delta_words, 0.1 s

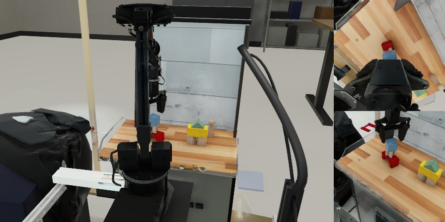R -38 347 812, 0 100 -2, 74 1 67, 49. Camera 451, 0 39 92, 100 -1 0

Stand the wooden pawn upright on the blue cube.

R right 45 up 18 away 6 cw 12 close 4
